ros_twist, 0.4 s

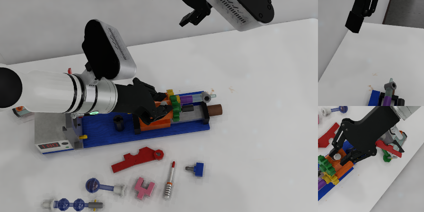R 525 -30 329, 31 45 -84, 49 68 54, 61. L 421 2 183, 19 -69 -70, -96 -27 1, 22. Camera 110 55 785, 45 -7 -89, -15 -99 0

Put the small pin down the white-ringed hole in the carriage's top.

right_twist: {linear: {x: 0.000, y: 0.000, z: 0.000}, angular: {x: 0.00, y: 0.00, z: 0.00}}
right_gripper: {position: 0.062}
left_twist: {linear: {x: -0.015, y: 0.047, z: 0.046}, angular: {x: 0.00, y: -0.01, z: 0.00}}
left_gripper: {position: 0.023}
